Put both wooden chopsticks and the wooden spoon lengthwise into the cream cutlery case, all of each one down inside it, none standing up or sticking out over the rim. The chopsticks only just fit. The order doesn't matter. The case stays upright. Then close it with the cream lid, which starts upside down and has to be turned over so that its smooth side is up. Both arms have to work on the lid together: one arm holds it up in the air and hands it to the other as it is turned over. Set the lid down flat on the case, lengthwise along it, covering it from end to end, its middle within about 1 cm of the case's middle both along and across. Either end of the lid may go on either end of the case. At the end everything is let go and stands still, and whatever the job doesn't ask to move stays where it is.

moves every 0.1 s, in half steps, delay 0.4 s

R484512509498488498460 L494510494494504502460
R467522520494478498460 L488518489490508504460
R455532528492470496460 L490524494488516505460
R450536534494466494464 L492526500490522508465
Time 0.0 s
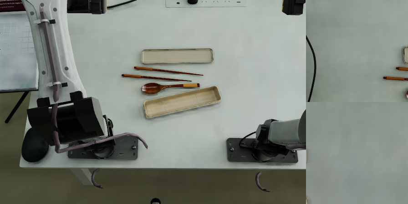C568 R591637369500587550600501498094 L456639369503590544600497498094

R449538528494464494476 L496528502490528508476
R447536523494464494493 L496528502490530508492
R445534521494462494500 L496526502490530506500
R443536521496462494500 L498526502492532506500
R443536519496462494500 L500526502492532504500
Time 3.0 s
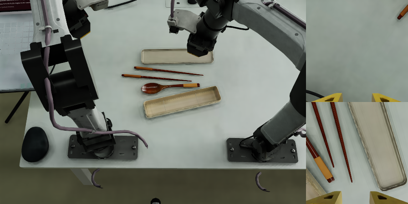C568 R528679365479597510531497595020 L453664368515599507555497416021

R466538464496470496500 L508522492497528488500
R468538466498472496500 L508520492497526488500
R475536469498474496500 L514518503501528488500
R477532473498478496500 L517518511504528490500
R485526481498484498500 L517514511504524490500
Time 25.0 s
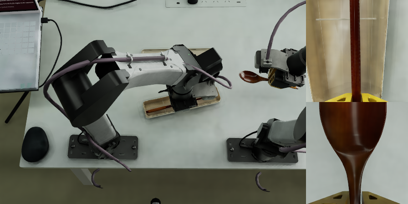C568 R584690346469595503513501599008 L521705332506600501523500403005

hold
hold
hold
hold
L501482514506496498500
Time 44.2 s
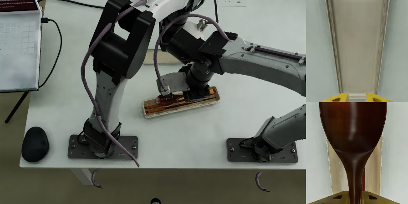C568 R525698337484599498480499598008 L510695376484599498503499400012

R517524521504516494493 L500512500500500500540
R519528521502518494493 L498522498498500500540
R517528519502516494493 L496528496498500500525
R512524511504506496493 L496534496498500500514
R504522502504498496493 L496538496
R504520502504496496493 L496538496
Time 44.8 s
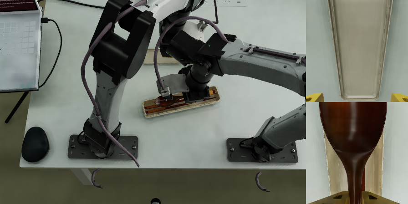C568 R525700337484599498481499598008 L510696376485599499503499400055

R506518504 L496534494
R506512504 L496522496
R506510504 L498518496
R506510504 L498516498
R506510504 L498516496
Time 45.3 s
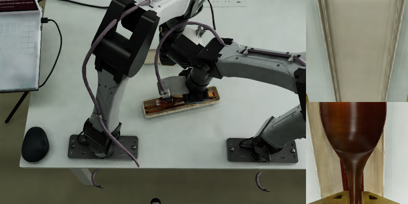C568 R525705338484599499483498598008 L510703376485599499503500400074

R502508500500500498493 L498516496
R498508496498500500493 L498516498
R496506496 L498514498
R498504496 L498512496
L498510496
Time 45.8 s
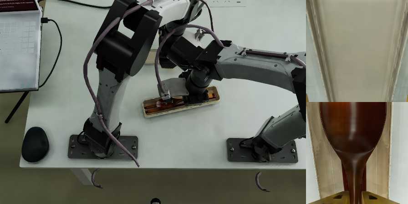C568 R525707337484599499482498598008 L510707376485599499503499400074

L498506496
L498504496
hold
hold
R500502500498500500514 L498502498498500500473
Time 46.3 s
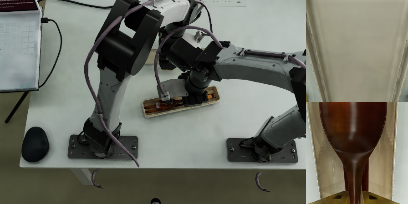C568 R525707337484599498481499598008 L510709376485599499502499400074

R500502500498500500507 L498502498498500500473
L500502500498500500486
L498500500500500500492
L498500500500500500492
L498500500498500500492
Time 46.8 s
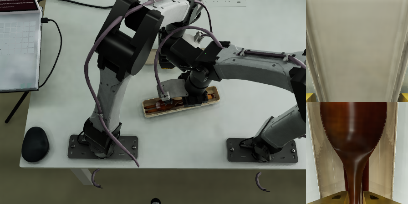C568 R525707337484599498481499598013 L510710376485599498503499400059

hold
R494480508504504504500 L506480508504500496490
R485462515506506508500 L511460517508500494490
R483444515506508510500 L511436519510500492490
R479424517507510512500 L515412523512500491490
R483396519507514516500 L505380520515492485490
R491376520507518522500 L499350518517484477490
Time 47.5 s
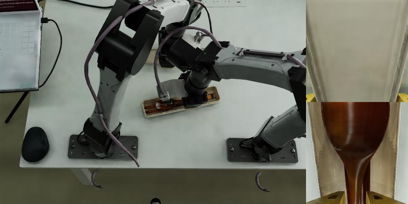C568 R525708336484599497481500598015 L510710376485599498503499400056

R492402508504522534500 L506360504518478463490
R490434500502526544500 L510386494516476453490
R493460486496524548500 L515410479508476448490
R495474476490524548500 L518424469505480446490
R493472478488522547500 L519424471503480442490
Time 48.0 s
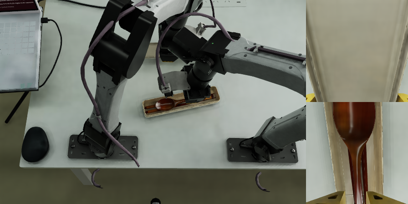C568 R525695337480598498487499599015 L510697376489599499505499400056

R491468480488520549500 L520420469505480440490
R495468486486520551500 L520414469505482440490
R497468488486520551500 L520412465503484440490
R498466492486520551500 L520410463503488438490
R500462496486520551500 L518408459503490438490
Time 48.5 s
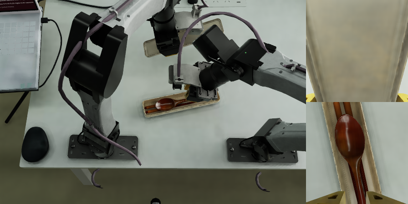C568 R523688335450587504502497600015 L512683372519598504518501402056

R506458502486520549500 L516406453505494438490
R508456508486518549500 L514404449505496438490
R511452513488518549500 L513404443505498438490
R515452515488518549500 L511406440505502438490
R521446517488518551500 L507408436505506440490
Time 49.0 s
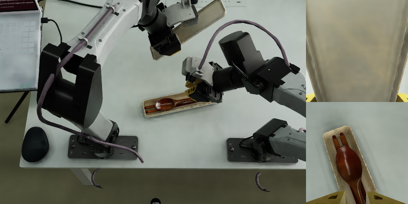C568 R523683336425566510516504599015 L514671366551585511527496404056

R525442519486516551500 L505412432505508442490
R529432517484512549500 L503418430507510446490
R529424515484508549500 L501422430506512450490
R518444503486502535500 L500442448502510466490
R510444498483496527500 L498452456501510472490
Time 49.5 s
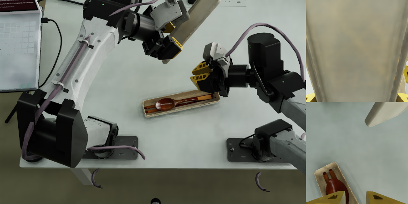C568 R526674343410538523529512595015 L515657357578561515526491404056

R508434506485494525500 L496460458503508474490
R509426514491496524500 L494460458505508474490
R504416508491494522500 L506474460501516478490
R500406502491490522500 L516494465497524480490
R490402492493484520500 L516504469493524482490
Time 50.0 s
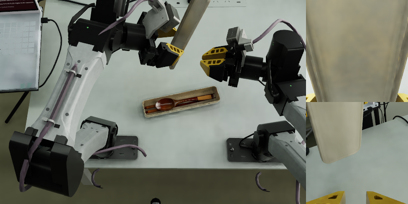C568 R531661347405514527530522593015 L515648348590541513519489402056

R485410483489482517500 L511502471495522482490
R487436485489486512500 L507490472501516486490
R489442485490488510500 L507486474503514486490
R491442488494488510500 L505486476505512488490
R490442490498490508500 L503488478502512490490
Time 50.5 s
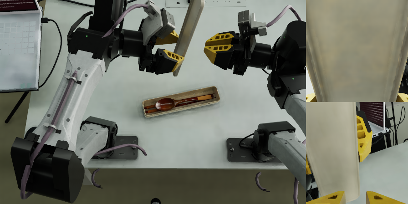C568 R530647348402501521520527594015 L516648344595531504510484402056

R491464488500492506500 L503488480502510490490
R493482488506494502500 L503488482502510492490
R492494490508494502500 L503490482502508492490
R494498494506496500500 L501490484502506494490
R494498492506496500500 L501490486502506494490
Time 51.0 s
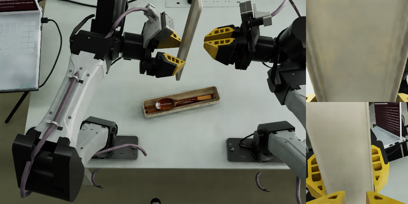C568 R529639346401496512511531594015 L516648341597525498503482402056

R492496490510496502500 L501488488504504494490
R492492490512494503500 L501488488504504496490
R492494492510494502500 L501488488502504496490
R494498494506496500500 L501488488502504496490
R496498494 L501488488502504496490
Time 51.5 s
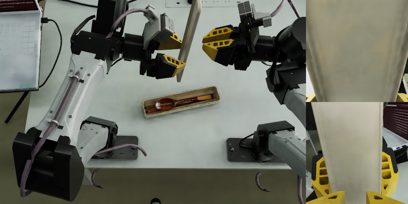C568 R527638344400494507506526596015 L517648341597524496501481402056

R498496496 L501488488502504496490
R498496498 L501488488
R498496498 L501488488
R498496498 L498488490
R498496498 L498490492
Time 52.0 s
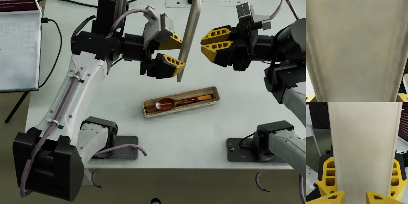C568 R526637342400494503501521598015 L517648341597523496500482402056

R498496500 L498490494
R498496500 L500492496
R498496500 L500492498
R500496500 L500492498
R500496500 L498494500
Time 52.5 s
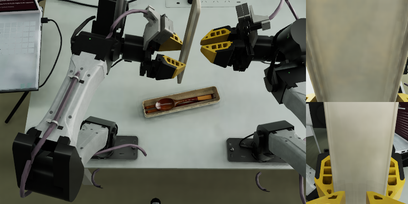C568 R526637342400494502501521598015 L517648339597522494499480402056

R500496500 L498494500
R500496500 L500492500
R500496502 L500494500
R500496502 L498494500
R500496500 L498494500
R500494500 L500494500
R500494500 L500494500
R500496502 L498494500
R500496502502502502540 L498494500
R500496502502502502540 L500494500
R500496500502502502540 L500494500
R500500502498502500529 L498494500
R500500502498504500517 L498494500
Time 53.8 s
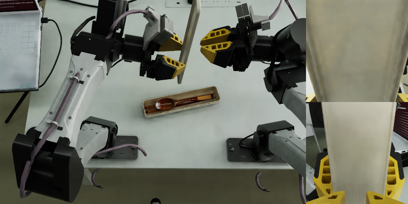C568 R526637342400494502501521598025 L517648339597522494498481402056

L500494500
R500496502 L500494500
R500496502 L498494500
R500496504 L498494500
R485482511502508504500 L500496500
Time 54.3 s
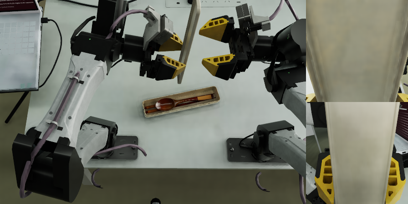C568 R526637342400494502500520598081 L517648339597522494498481402056

R473468519504512506500 L500500500500500500490
R477466519504512506500
R479464525508514506500
R475468521508514504500
R473470519506512504500
R475468519510512504500
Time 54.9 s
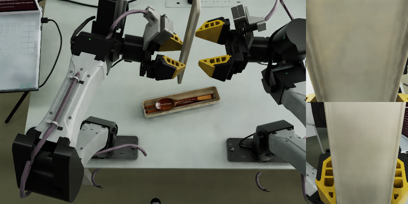C568 R524637341400493501499522598081 L517648339597522494498481402056

R481468519510512506500
R485470517508512504500
R491476512508510504500
R496480508508508504500
R500484502508504502500
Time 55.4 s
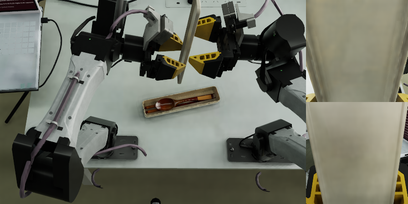C568 R519637342400493502501523597081 L517648339597522494498481402056

R500492500506502502500
R500496498506502502500
R500498496
hold
hold
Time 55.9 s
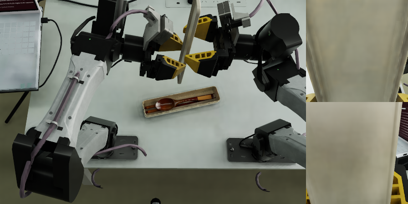C568 R517638343400493504502524597081 L517648339597522494498481402056

R500498496
R500498496
R500496498
R500494498
R502492500
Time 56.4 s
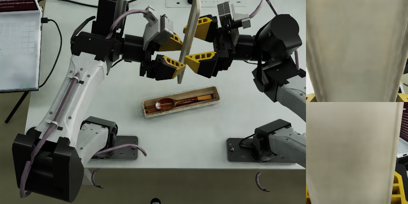C568 R517638343400493504502523597081 L517648339597522494498481402056

R502492500
R502492500
R502492500
R502492500
R502492500
R502494500
R500496502
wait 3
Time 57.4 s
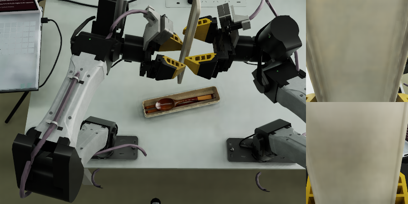C568 R517638342400493503501522597081 L517648339597522494498481402056

R500500502500500500466
R500500502500500500465
R500500502500500500483
R500500502500500500492
R500500500500500500492
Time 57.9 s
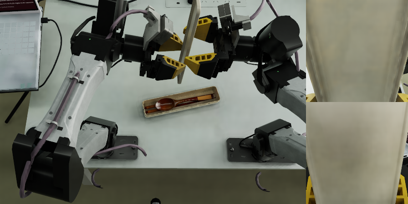C568 R517637342400492504502522598073 L517648339597522494498481402056

R500500502500500500492
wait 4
L500500500500500500525
L500500500500500500525
L500500500500500500516
hold
hold
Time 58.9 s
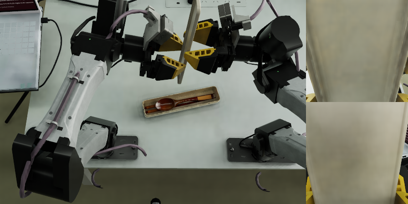C568 R517637343400492504502521598056 L517648339597522494498481402059

hold
R524502499 L473494513502492504500
R548504498500504502490 L447488527506486508500
R546506494 L454478536520490505500
R510520500494498496490 L454490546539490512500
R477532513490498490490 L446512543535486524500
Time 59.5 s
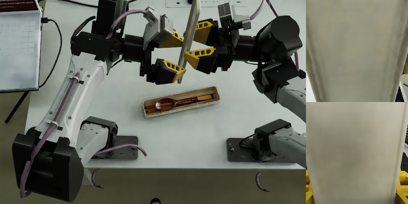C568 R517637343400492504502521598056 L516648338597522494499478403079

R475528515494500490490 L454516538529488523500
R467522512505502488490 L450524540527488529500
R461518510509504486490 L442530541520484533500
R454520504515502483490 L430536545516480537500
R454524506517504479490 L424538540512480541500
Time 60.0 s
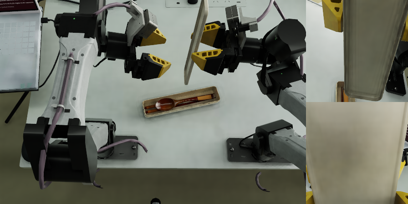C568 R521642344400495506505525597055 L506648343595530504512476404079

R454526502521502473490 L420538532508482542500
R454522500523502471490 L417538528506482544500
R456520496530498465490 L413538520504484544500
R460520494530496461490 L411538514500486542500
R468516492532494459490 L410536506498488542500
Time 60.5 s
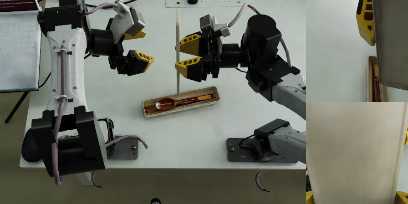C568 R512653343401511504507530595056 L495654349587546519528486405079

R474512493534494460490 L410534500496490542500
R482510493534492460490 L412532490492492542500
R488510495534490460490 L413530486490494540500
R498512500532490459490 L417526480488494535500
R502512502530488459490 L419524476488496533500
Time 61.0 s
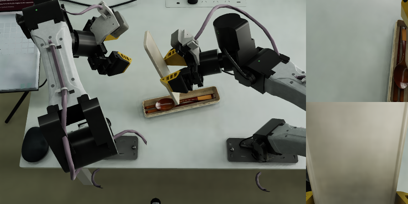C568 R505664338409541499509523597056 L480660351571565528543492410079

R508512506528488459490 L453524486495506522500
R512514509528488459490 L484526497502516510500
R515516513526488459490 L498520502504518504500
R519518515524486459490 L500518500502516504500
R521520519522486457490 L498514500502514504500
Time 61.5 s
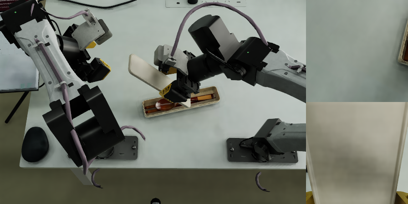C568 R506671334427569498506508599056 L466665348556578528550494414079

R523522521522486457490 L498514502502512502500
R525524523520486457490 L496514502502510502500
R529526527518486457490 L498514500500508502500
R531526530516484457490 L498512500500506502500
R531526530514484457490 L498512502
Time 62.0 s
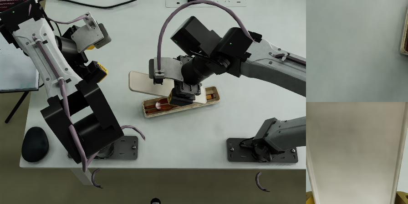C568 R511679333454589500497499600056 L465666348556579525544497410079

R527524525514484461490 L498512502
R523522525512484465490 L498512500
R514526511505486476490 L498510500
R506528500501488488490 L498510500
R502528490494492494490 L498510500
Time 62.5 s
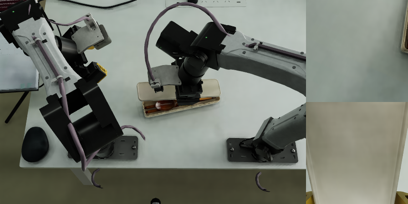C568 R519688337486599503487495599056 L465667348556579525542499409079

R505528486492494494490 L498510500
R505532486492496494490 L498510500
R505530488494496496490 L498510500
R503526488496496498490 L498508500
R503524488496496498490 L498506500
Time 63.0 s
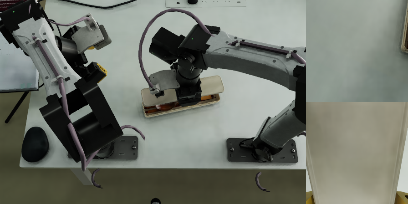C568 R522693338498600503480496598056 L465667348556579525542499409079

R502524490 L498504500
R502520490 L498504500
R502518490 L498504500
R502518490 L498504500
R502514490
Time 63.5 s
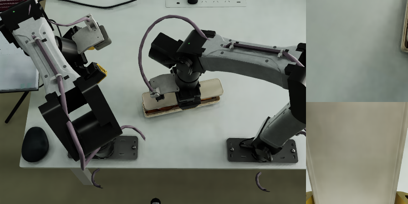C568 R522698338499600503479497598056 L465668348556579524541498409079

R502512490
R502508490
R502508490
R502508490
R500506490
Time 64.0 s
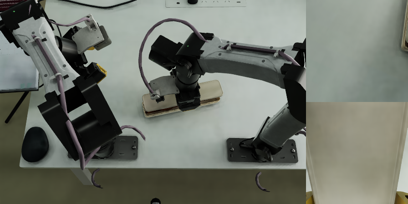C568 R522700337500600502479498598056 L465668348556580523541498409079

R500506492
R500506492
R500504494
R500504494
R500504494
R500504494
R500504494
R500504494
R500502494
R500502496
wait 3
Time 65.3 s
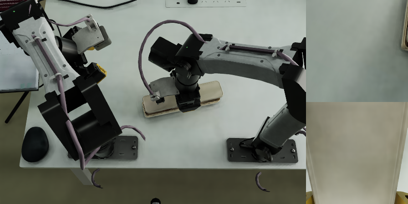C568 R523701337501600502478498598056 L465668348556580523541498409079

R504506504498504500490
R508512510498506502490
R508510510498506502490
R508510510
R506510510
R502512504
R498510498500500500490
R496508496
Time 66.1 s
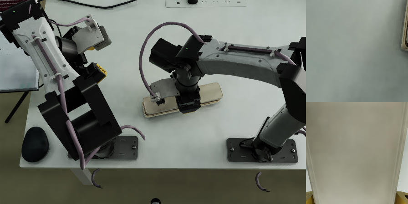C568 R523703336500600500478500598056 L465668348556580523541498409079

R496506498
R498506498
R498506500
R498506500
R498504500
